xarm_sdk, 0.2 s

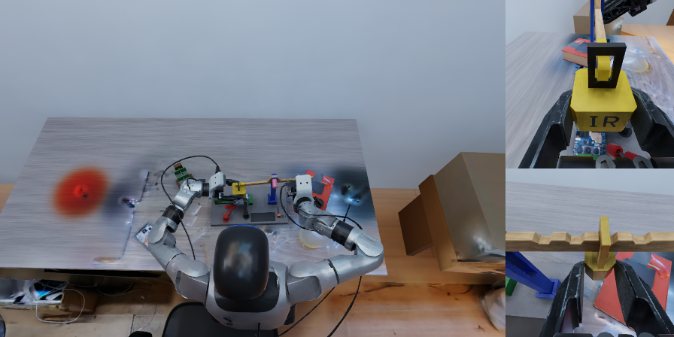R 346 -161 156, 86 8 -50, 11 -99 1, 26. L 329 44 142, 11 -96 -26, -99 -11 0, 46. Camera -99 -28 1049, 50 3 -87, 2 -100 -2
right.set_servo_cartesian([345.7, -160.9, 156.1, 178.4, -60.2, 7.5])
right.set_gripper_position(268)
left.set_servo_cartesian([328.9, 44.0, 142.2, -179.3, -75.1, -84.5])
left.set_gripper_position(476)

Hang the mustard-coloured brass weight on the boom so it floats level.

right.set_servo_cartesian([345.0, -160.7, 161.6, 175.6, -59.8, 9.9])
right.set_gripper_position(0)
left.set_servo_cartesian([328.6, 41.1, 144.9, -179.5, -77.3, -84.3])
left.set_gripper_position(16)
